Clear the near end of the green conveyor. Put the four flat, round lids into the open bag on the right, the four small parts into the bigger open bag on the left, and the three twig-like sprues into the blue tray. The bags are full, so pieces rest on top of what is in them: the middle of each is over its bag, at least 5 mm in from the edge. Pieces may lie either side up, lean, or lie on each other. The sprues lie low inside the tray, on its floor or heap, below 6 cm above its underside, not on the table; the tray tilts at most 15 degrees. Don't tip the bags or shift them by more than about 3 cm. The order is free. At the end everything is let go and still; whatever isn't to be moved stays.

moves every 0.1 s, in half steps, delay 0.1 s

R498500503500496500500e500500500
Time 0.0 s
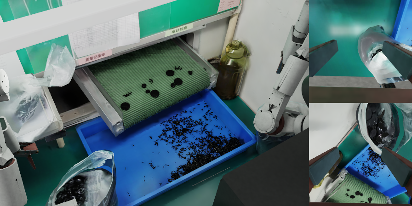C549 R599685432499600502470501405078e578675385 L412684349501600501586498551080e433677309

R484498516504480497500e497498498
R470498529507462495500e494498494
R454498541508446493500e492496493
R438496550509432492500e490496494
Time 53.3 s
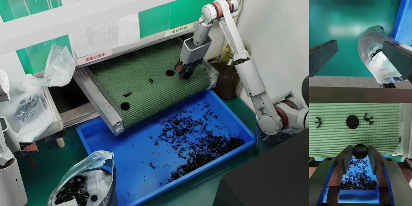C549 R529700460490596528588495547031e582678388 L412684349501600501586498551080e433677309

R603454473507540495490e487516458
R618456458506550497490e487516454
R627462441503556499490e486516451
R633470423498558503490e487516449
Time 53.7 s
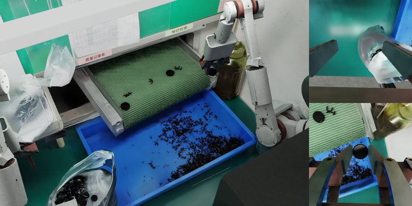C549 R553690453505594533598490515031e580680379 L412684349501600501586498551080e433677309

R628480407496560507490e489514450
R618490397493562508490e489512450
R602498392490560510490e489508455
R581504397489552512490e490506460
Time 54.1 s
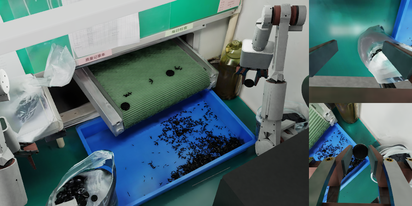C549 R580687433514596525595494470031e577683370 L412684349501600501586498551080e433677309

R560506410491544511490e494506467
R542506430492534509490e496504475
R524504458494518506490e497502485
R506502485499506502490e499502493
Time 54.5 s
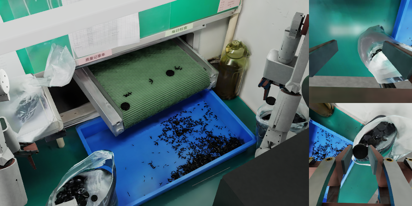C549 R591687416513598515583498444031e576684363 L412684349501600501586498551080e433677309

hold
hold
hold
hold
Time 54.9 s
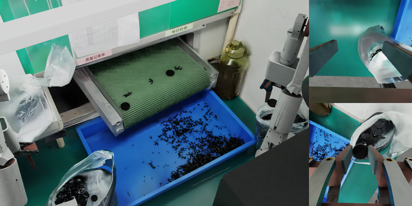C549 R592688415513598514582498442031e577685361 L412684349501600501586498551080e433677309

R524526502498498495490e512514484
R574582507495492484490e539544446
R614622502491490474490e560562414
R599604492491492479490e552548424
R545548489494496490490e525522464
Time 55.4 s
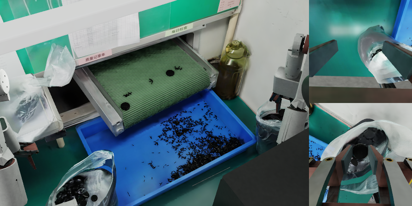C549 R607704416524596512583486447031e583692352 L412684349501600501586498551080e433677309

R509510496
hold
hold
hold
R500500500502500501514
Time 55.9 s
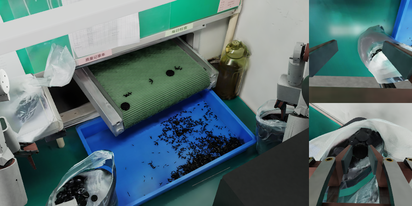C549 R611708415527596511584483448031e586694348 L412684349501600501586498551080e433677309

R500500500502500501514
R501500498500500500511
hold
hold
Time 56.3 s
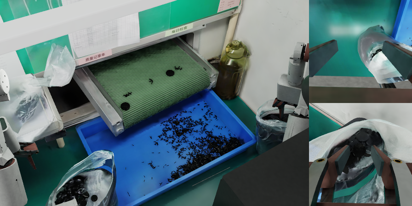C549 R611708415527596512584483448043e586694349 L412684349501600501586498551080e433677309

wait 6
R470472499501498503500e486490517
R421422494504492509500e463470546
R412410494508488511500e458464550
R454450500506492506500e478480527
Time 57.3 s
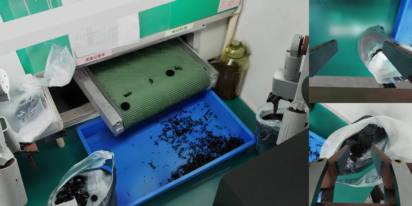C549 R601698414522596514586487451043e583692352 L412684349501600501586498551080e433677309

R490488501
hold
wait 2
R494498506e499498506
R477494524503490499500e497494510
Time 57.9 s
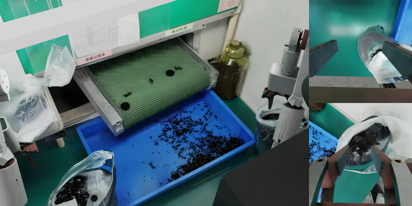C549 R597695414520597516587489453043e580689356 L412684349501600501586498551080e433677309

R450488548508478498500e492492514
R420482565511470497500e489488519
R392478577512462495500e485482526
R367474581514454496500e482478531
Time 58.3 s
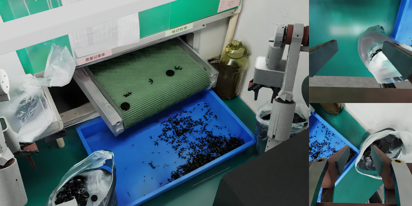C549 R585692425519595525594490468043e578687359 L412684349501600501586498551080e433677309

R342474576514448499500e481476533
R322476567514446499500e481472538
R308482552513446498500e480468539
R302490533510446499500e479466541
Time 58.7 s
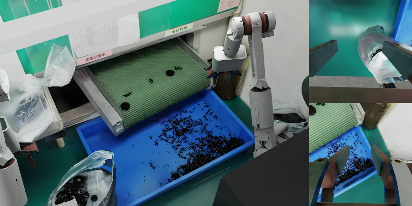C549 R555688439509592538600490500043e575683365 L412684349501600501586498551080e433677309

R303502511505448498500e479464541
R313514493503452499500e480462539
R330524480497456501500e481462538
R351534471493462501500e482460536
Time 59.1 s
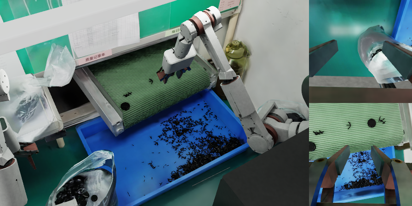C549 R508689442491590542590490541043e570675374 L412684349501600501586498551080e433677309

R375540466493470501500e483462534
R398542465491476500500e486464529
R421542469489480499500e487466527
R440538473489486499500e489468524
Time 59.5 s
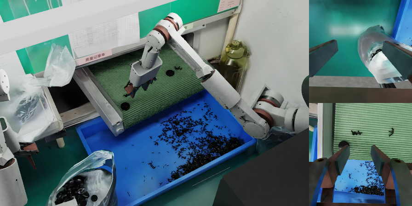C549 R483698435481593533579494561043e567668380 L412684349501600501586498551080e433677309

R456534480492492498500e492474518
R473524487494496499500e493480512
R485514494e496490507
R495504497e498496503
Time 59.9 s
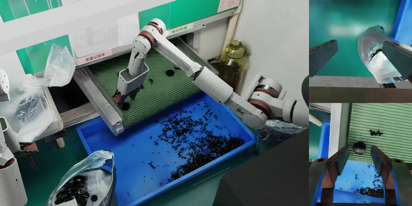C549 R474704431480594526576498565043e566663384 L412684349501600501586498551080e433677309

hold
hold
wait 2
R499510502
R498518503
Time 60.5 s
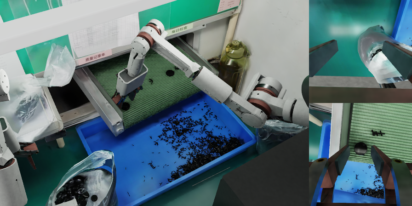C549 R474705431480594526576498565043e566663384 L412684349501600501586498551080e433677309

R498520503
R498520503
R499512502
R499512502
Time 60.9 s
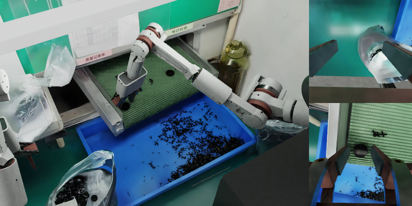C549 R473708431480594526576498565043e566663384 L412684349501600501586498551080e433677309

R497514505e505496512
R498514503e506496515
R502506505501498498478
R501502503500500500478
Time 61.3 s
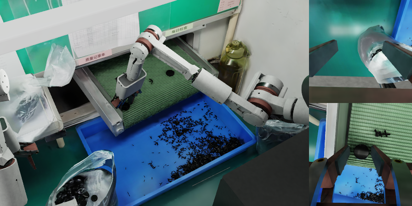C549 R472710431480594526575498566041e567663385 L412684349501600501586498551080e433677309

R502500501500500500484
R502500501500500500491
R500496500500500500491
R500498500500500500491
R504488497
R506478494
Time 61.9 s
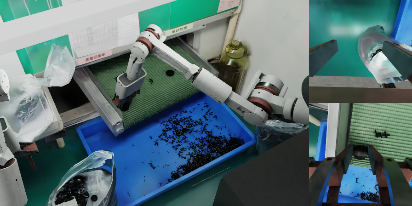C549 R472709431480594526575498566031e567663386 L412684349501600501586498551080e433677309

R504474493
R504474493
R503478495
R501488498
